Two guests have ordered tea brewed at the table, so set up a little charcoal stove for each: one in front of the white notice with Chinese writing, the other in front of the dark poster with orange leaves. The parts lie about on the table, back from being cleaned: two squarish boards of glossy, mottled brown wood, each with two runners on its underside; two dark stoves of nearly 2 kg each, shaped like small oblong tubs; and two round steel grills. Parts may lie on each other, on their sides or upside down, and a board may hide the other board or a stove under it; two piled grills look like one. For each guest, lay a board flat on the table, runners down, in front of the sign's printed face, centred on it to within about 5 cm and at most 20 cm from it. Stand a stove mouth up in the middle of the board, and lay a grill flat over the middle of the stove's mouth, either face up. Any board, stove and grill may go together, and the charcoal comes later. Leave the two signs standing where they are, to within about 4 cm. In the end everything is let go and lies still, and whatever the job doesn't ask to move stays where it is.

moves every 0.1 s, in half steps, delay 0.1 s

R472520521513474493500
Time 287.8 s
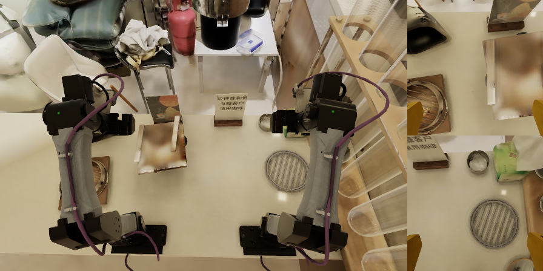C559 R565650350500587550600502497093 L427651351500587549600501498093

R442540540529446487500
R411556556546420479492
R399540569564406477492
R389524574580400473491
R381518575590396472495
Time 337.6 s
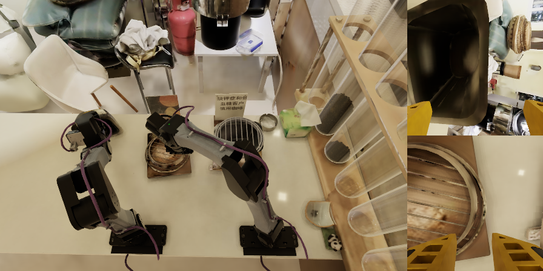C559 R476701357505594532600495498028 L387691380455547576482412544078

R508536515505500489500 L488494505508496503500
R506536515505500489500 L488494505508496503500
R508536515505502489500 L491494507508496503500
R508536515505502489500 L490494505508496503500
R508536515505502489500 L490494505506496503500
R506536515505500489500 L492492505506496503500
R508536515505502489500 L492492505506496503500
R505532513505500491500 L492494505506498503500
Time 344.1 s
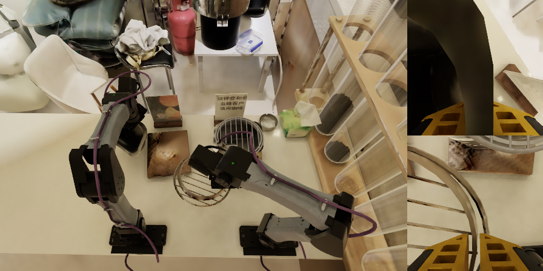C559 R516680319507594534600494497006 L432690382483592536566484573010

R517494492 L559386484517552548491
R517494492 L554394482515552547491
R515494494 L550400481515550547491
R512494495 L544404481515550545491
R508494497 L540408482513550545491
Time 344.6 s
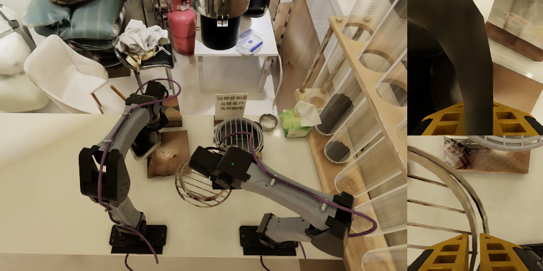C559 R517680318509593534600492496006 L451692374483594530590502544010

R504496498 L537412484513548545491
R504496498 L535418486513548547491
R502496498 L535422490511548547491
R502494500 L536426494511548547491
R502494500 L511424511516534538491
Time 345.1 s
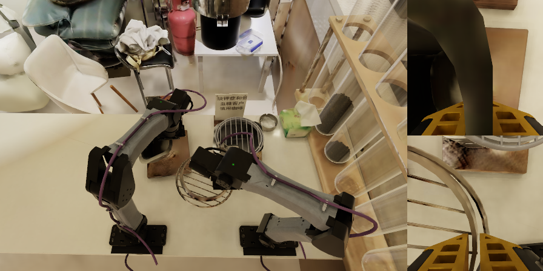C559 R517680318510593534600491496005 L467693365482595526598516511010

R504494500 L486418524524520532491
R502494500 L467412532529510527491
R502494500 L459410535529504525491
R502494500 L459410535531502525491
R502494500 L459410535531502525491
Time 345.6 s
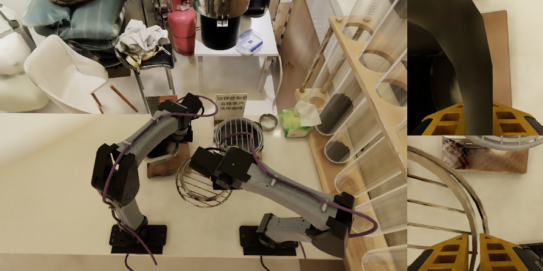C559 R517680318510593534600491496005 L471694364482595525598518502010

R502494500 L459410535531502525491
R502494500 L461410534531502525491
R502496500 L461410534531500525491
L461410534531500525491
L461410534531500523491
L461410534531500523491
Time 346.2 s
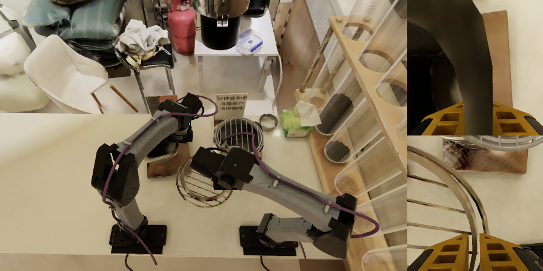C559 R518679318509593535600492496005 L471694364481595525598519502010

L461412534531500523491
L458430537528502533491
L452450537525504542491
L454460537523504544491
L457464535523504542491
L461460532524504538491
L463458530526504537491
L468462524524506534491
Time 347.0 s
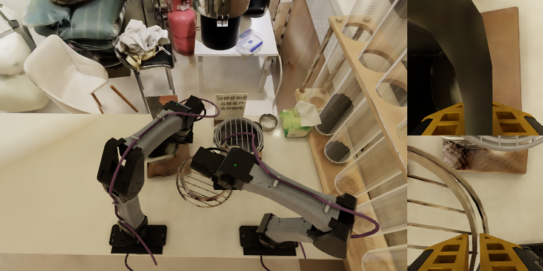C559 R518679318509593535600492496005 L469700365474594523596526501010

L472464519521506530491
L476468517519504526491
L478470516517504524491
L481472514514504521491
L485482512512504519491
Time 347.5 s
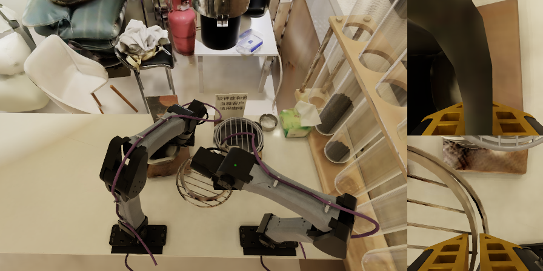C559 R518679318509593535600492496005 L470703365473593523596528499010

L489492509508504515491
L493502507505504513491
L498512504503504510491
L500522500499502508491
L500520502499502506535
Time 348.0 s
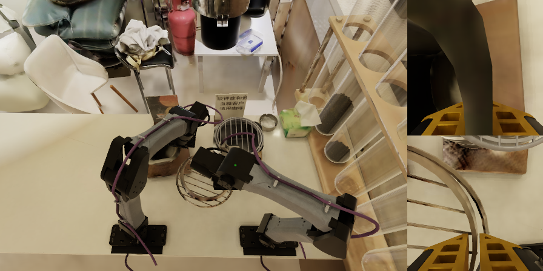C559 R518679318509593535600492496005 L470704364470592524595532497010

L502516502498502504535
L502516500496502504525
L498514496494502505500
L505498489496502502500
L513480487498502500500
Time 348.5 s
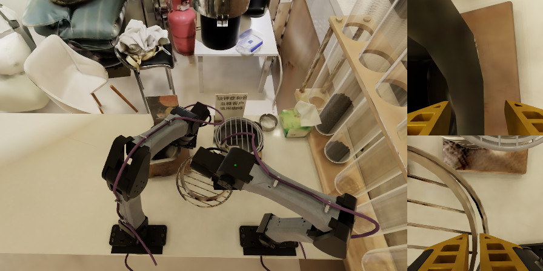C559 R518679318509593535600492496005 L471705365471592526595531498043

L520458482498500498507
L524434477498500496507
L531410471
L528398459
L491396439498498496506
L453398421497496494506
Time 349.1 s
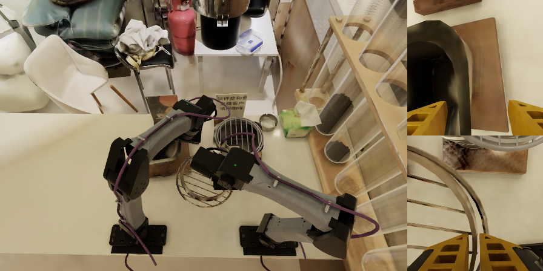C559 R518679318509593535600492496005 L478692365474592529596528498052

L412406411499496492510
L392414413501496490507
R469498531498492498495 L370444431501498490510
R440496563498484496495 L366466450501502488507
R413494590498476496495 L365484462503506488511
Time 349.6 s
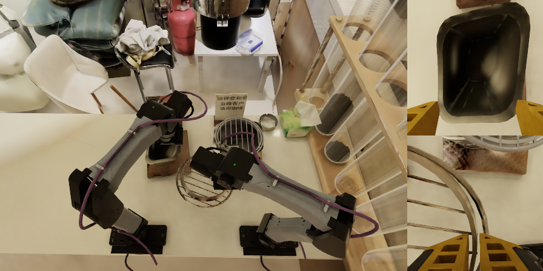C559 R516680320512593534599489498005 L455676353479592533598520507067

R394492604500470500495 L375486475506512485508
R390490604502466504495 L390486488510516483510
R392492604500464504495 L401484497514520482507
R400498603500464502495 L408484502516522482510
R405502605498462500495 L412484501518524482507
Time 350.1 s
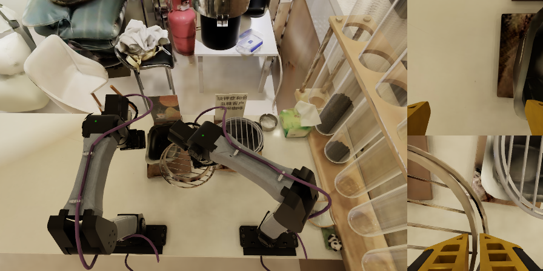C559 R499679340511593535598484514005 L425674348484592535598512516083

R411508604496462500495 L410480504520526482510
R415510604496460500495 L408478506522526482507
R418514601496460500495 L449480513519528488500
R420516601496458498495 L489480525517528492500
R424518595496460498495 L519478530516528496500
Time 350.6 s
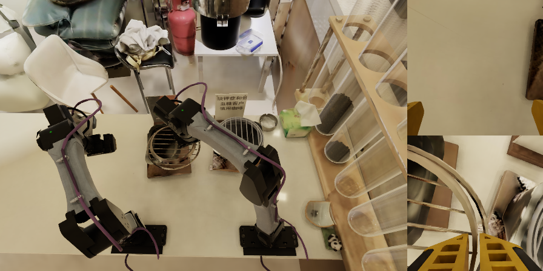C559 R485681361507593537592480533005 L405674345492592539599502515092

R431520588494460497495 L521476526514520497500
R457520549492470497495 L514478523512514499500
R480518518490480497495 L512478521512512499500
R493514495488488499495 L512480521512512499500
R491510495490492501495 L512480521512510499500
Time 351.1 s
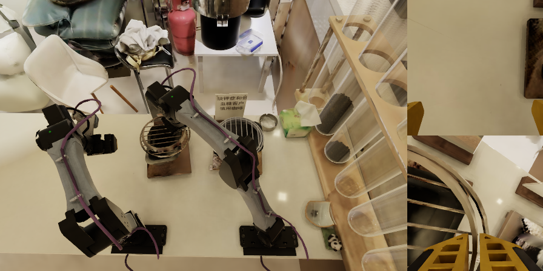C559 R477683372505593538586477546005 L406674345495591541599501511092

R490508497492494503495 L512480521510510499500
R488510499492496505495 L512480519510510499500
R490514499492496503495 L512480519510510499500
R488514499492496505495 L512480519510510499500
R488514499492496505495 L512480519510510499500
R488514499492496505495 L512480519510510499500
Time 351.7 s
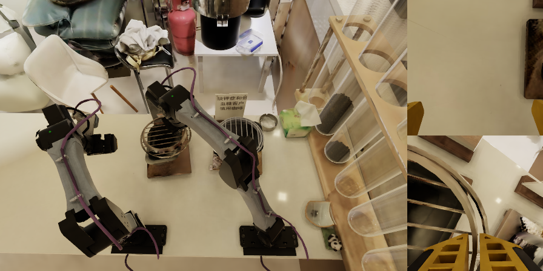C559 R478682372505593537585477547005 L406674346495591542599501510092

R488514499492498505495 L510482517510508497500
R488514499492498505495 L507488511506506497500
R488514499492498505495 L503496506
R488514499492498505495 L502500504
R488514499492498505495
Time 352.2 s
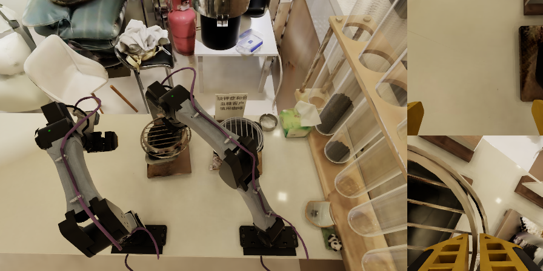C559 R477682372504593537585477548005 L408672348497589545600500507092

R490512501494498503495
R494510501
R498504500
hold
hold
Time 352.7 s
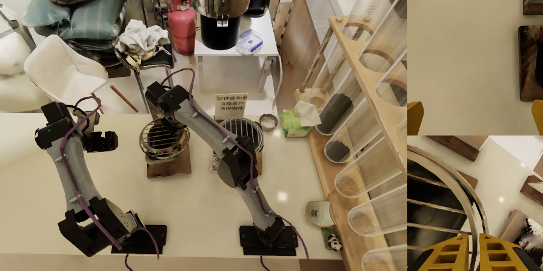C559 R476684372503594535585479548005 L408672348497589545600500507092

hold
hold
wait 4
R494518499502500500495
R488534497506500499495
R485544496508500499495
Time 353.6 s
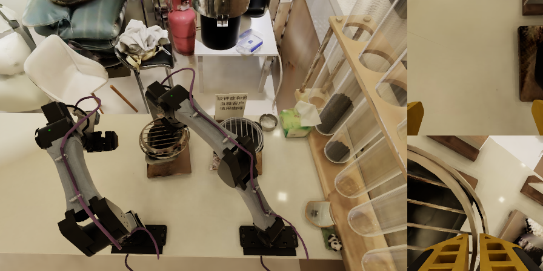C559 R476686371504594533585479549005 L408672348497589545600500506092

R486534500512500503495
R482510504515500506496
R484516502511500507496
R484524502509500507496
R488532497505500506496
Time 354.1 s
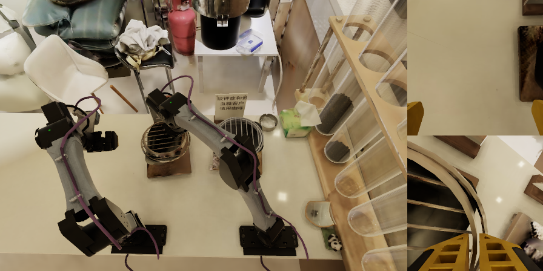C559 R476690372504593537584476548005 L408672348497589545600500506092

R487532495
R487530495
R489530495500500500522
R489530495500500500522
R489524493498500500516
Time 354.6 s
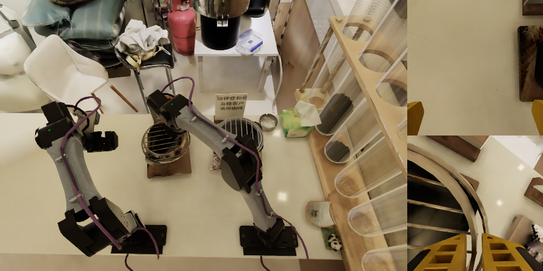C559 R476692372504592538585477548025 L408672348497589545600500506092

R489516495
R489492489
R488470481
R493448473500504502505
R502436462500506502505
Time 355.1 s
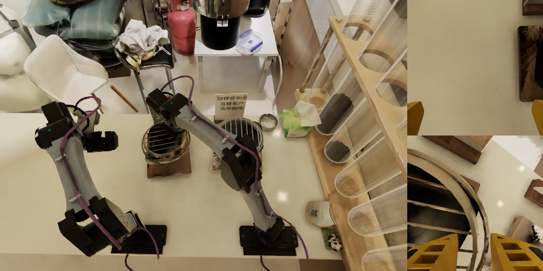C559 R474687372501592540585478548027 L408672348497589545600500506092

R538446446499524508513
R571452434502542516511
R608446420505558528518
R620428419514568537512
R623426428520568540517
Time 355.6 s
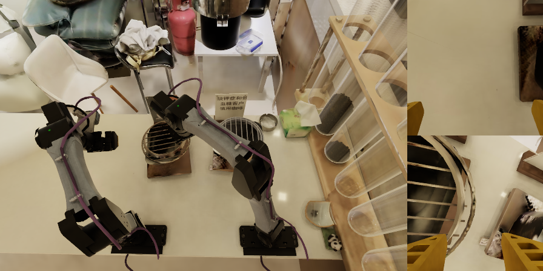C559 R488680359504593537594483531052 L408672348497589545600500506092

R624438438522564540511
R630462440517548528514
R634476439514534521509
R636482437513522513513
R636486435511512511508
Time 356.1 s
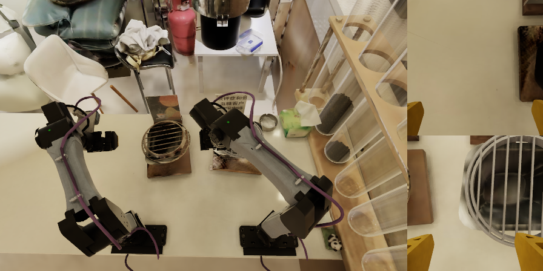C559 R516671345502590543600497501074 L408672348497589545600500506092

R637488431509506507512
R639492427506500501508
R629500426502494498511
R619508425499490494507
R569514446495486494500
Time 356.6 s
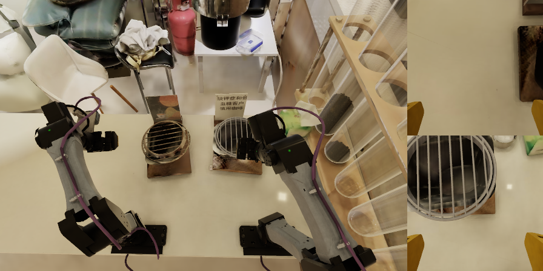C559 R546665334504586550599502489092 L408672348497589545600500506092

R522520465494480497500
R488522483494478499500
R489520489496486498500
R493520491496492498500
R495518490496494498500
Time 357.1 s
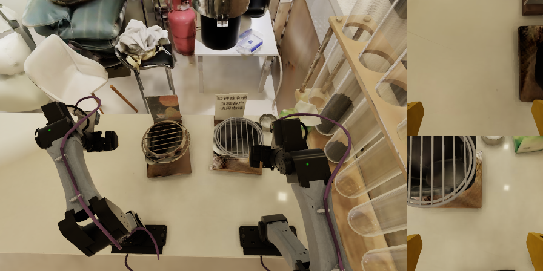C559 R550665330502586550600501495092 L408672348497589545600500506092

R497518492
R497518492
R497516492
R495516492
R497516492
